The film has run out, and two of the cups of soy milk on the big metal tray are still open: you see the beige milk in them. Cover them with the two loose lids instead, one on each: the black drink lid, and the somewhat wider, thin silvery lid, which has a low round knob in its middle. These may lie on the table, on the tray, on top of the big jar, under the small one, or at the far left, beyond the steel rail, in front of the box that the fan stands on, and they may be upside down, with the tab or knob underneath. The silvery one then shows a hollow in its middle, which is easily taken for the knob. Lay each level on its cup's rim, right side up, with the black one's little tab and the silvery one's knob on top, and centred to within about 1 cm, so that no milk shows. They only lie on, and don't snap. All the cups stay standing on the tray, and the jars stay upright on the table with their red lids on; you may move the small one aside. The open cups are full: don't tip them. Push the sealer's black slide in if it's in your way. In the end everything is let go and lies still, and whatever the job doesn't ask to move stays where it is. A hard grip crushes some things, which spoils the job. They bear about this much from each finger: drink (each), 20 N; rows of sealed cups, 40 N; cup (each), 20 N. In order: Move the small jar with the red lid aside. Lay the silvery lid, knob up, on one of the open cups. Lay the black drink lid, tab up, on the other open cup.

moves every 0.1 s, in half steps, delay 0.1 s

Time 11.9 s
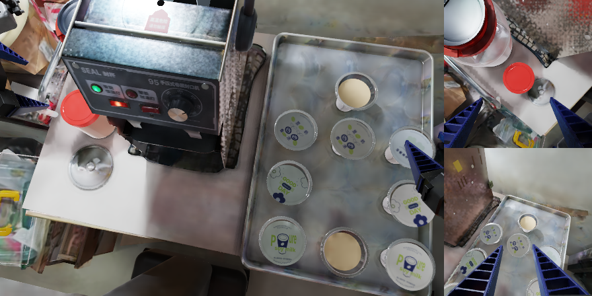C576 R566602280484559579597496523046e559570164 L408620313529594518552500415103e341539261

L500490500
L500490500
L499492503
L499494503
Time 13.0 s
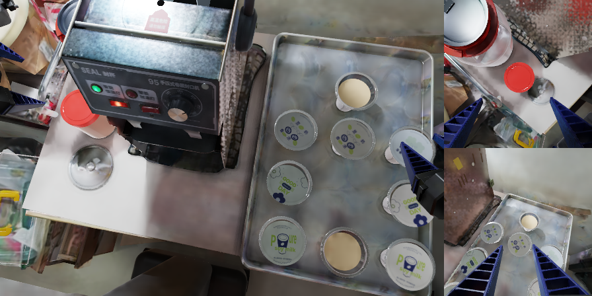C576 R565605279483560578597497523046e559571164 L408618313529594518552500415103e341539261

R450580491492492510500e490534499
R431592490491488512500e489540502
R413598492490486515500e489546505
R393600490491484517500e485552507
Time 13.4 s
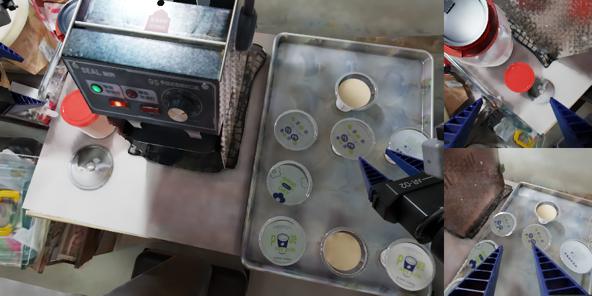C576 R554622278474563573596506529046e557579164 L408618313529594518552500415103e341539261

R372596489493480519500e482556509
R352588484493476519500e480556510
R338574483495474519500e478556513
R325558482499472522500e474556516
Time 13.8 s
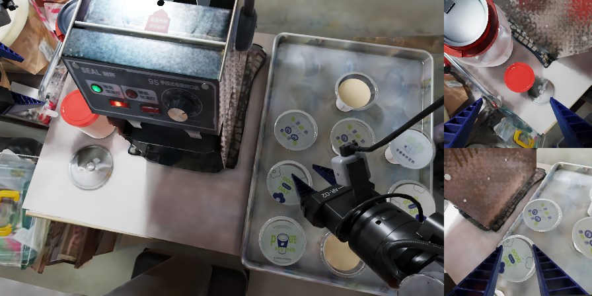C576 R527642275456563564589519542046e554590166 L408618313529594518552500415103e341539261

R318542477502470522500e474556518
R315524472503470524500e472552519
R319506467505470523500e473550521
R328492464506470522500e474546523
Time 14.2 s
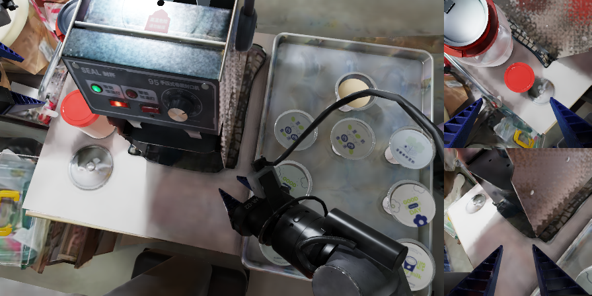C576 R491650270435554553574531559046e548600169 L408618313529594518552500415103e341539261

R343480461508470521500e474540523
R362472462509474518500e477534521
R384470463508478516500e480528517
R405470466506482513500e482522513
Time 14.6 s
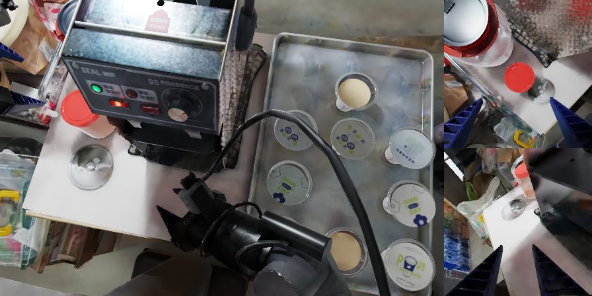C576 R461646262419542542557537574046e543608173 L408618313529594518552500415103e341539261

R433476475505488509500e486516511
R460482484504492507500e491508505
R484492493e497504502
R495498499
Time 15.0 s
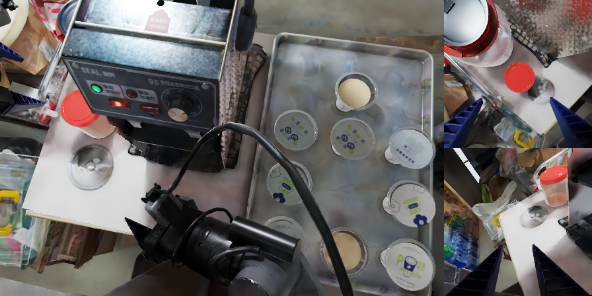C576 R449642258414536536549537579046e541611175 L408618313529594518552500415103e341539261

hold
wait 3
R496504505e499504505
R488516514498500497500e494514520
R475532529497500495500e488528542
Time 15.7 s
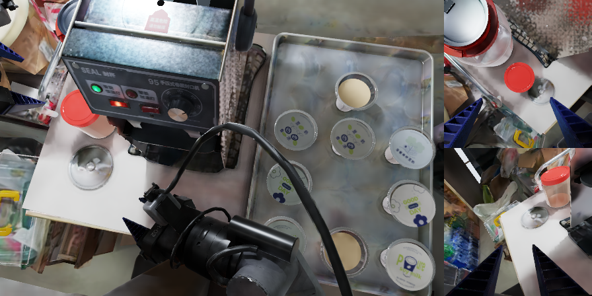C576 R448643258414536536549537579046e540612177 L408618313529594518552500415103e341539261

R459544537496498493500e482536562
R444554543495496489500e475540583
R428556548496494486500e470540600
R419560547501492483500e462534612
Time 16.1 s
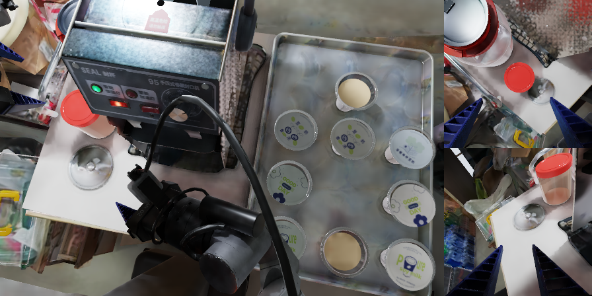C576 R439652267416543534551537578046e536619190 L408618313529594518552500415103e341539261

R415560545505490478500e458524616
R415554542508488474500e453514620
R420548541514486473500e449502617
R431542540518488472500e451492604
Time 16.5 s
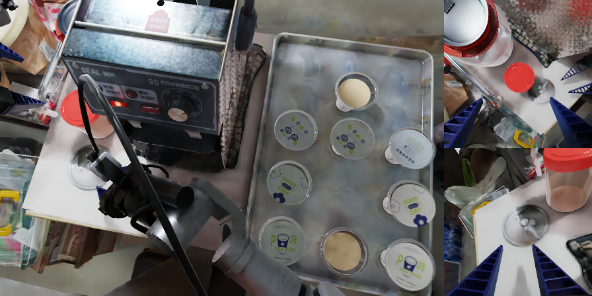C576 R422664276422554531551525583046e527624213 L408618313529594518552500415103e341539261

R443534537521490473500e454486591
R454524532522492478500e461482575
R469518526517494482500e469484554
R484510517510494489500e484490531
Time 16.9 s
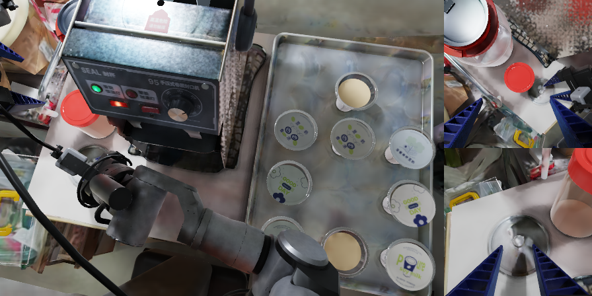C576 R411670284430562536548504587046e518621231 L408618313529594518552500415103e341539261

R495504508e494496513
hold
hold
hold
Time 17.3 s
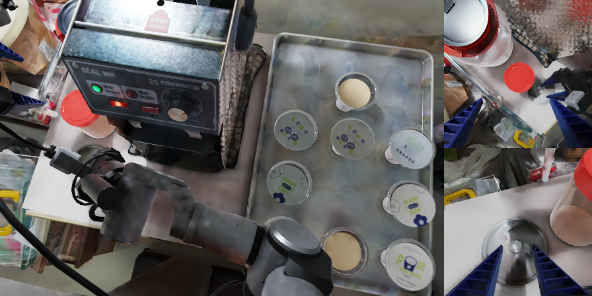C576 R410670286431563536547500588046e516620234 L408618313529594518552500415103e341539261

hold
R499504498
R496506498
R495508499501502502500
R495508499
R496508498
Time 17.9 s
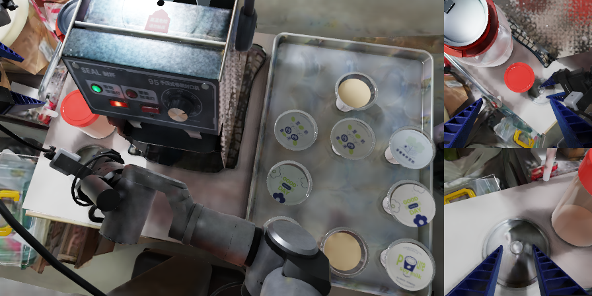C576 R409672285431563536547500588046e516621234 L408618313529594518552500415103e341539261

R497506499e502494511
R500508500e506492513
R504508502
R502508503
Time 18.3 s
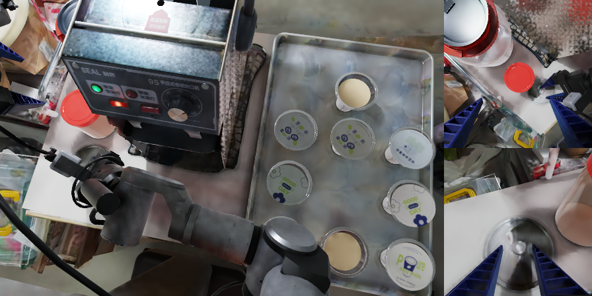C576 R408673285431563536547501588046e515620234 L408618313529594518552500415103e341539261

R501508502
R501508502
R500506500
R500508500
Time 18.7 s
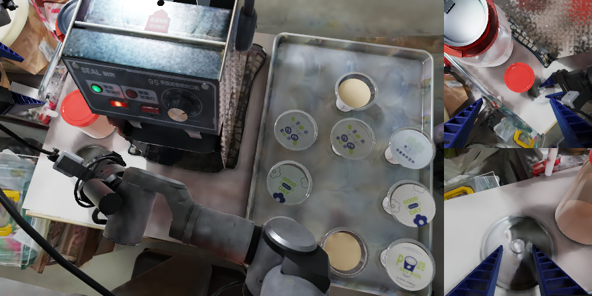C576 R409675285431563537547500588046e516620234 L408618313529594518552500415103e341539261

R500510500e502494508
R500510500e502494511
R503512501
R500500500
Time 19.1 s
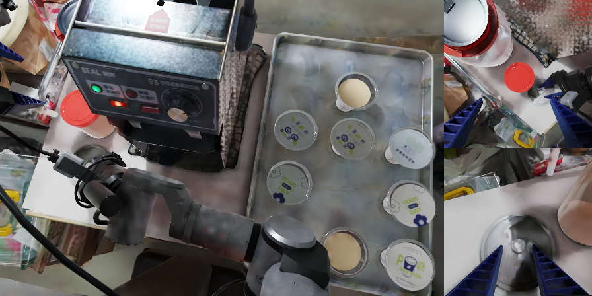C576 R408676285431562537547500588046e515620235 L408618313529594518552500415103e341539261

R500500500500500500500
hold
hold
R503502501500500500494
